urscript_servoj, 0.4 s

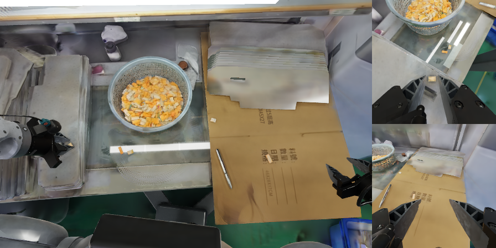R joints 45 65 -31 -123 9 39 69, 254 -407 170, 66 26 -71, 38 -93 1, 59. L joints 102 47 -47 -130 -79 -2 -14, 235 329 132, 23 -25 -94, -74 -67 0, 24. Camera 95 -22 824, 33 4 -94, 11 -99 0
servoj([0.7807, 1.1345, -0.5436, -2.1443, 0.1608, 0.6786, 1.2009]) # right
rq_move(72) # right
servoj([1.7862, 0.8268, -0.8287, -2.2715, -1.3744, -0.0367, -0.2383]) # left
rq_move(181) # left

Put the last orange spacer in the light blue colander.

rq_move(70) # right
servoj([1.7647, 0.8496, -0.8339, -2.2938, -1.3943, -0.0275, -0.2444]) # left
rq_move(183) # left
